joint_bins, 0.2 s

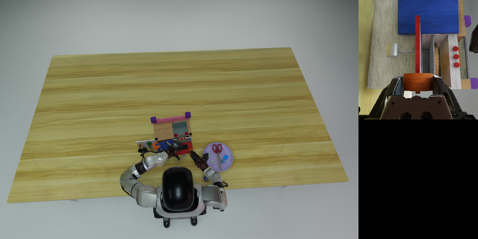R joints 5 -20 8 17 94 34 29, 279 -84 107, 80 60 -4, 4 0 100, 36. L joints -37 44 -49 -26 -61 35 16, 297 -26 200, 59 -69 -42, 76 65 0, 0. Camera -110 -7 1299, 46 -1 -89, -4 -100 -1

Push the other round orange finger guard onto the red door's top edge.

129 129 128 127 127 128 127 0 128 128 128 128 128 128 128 0
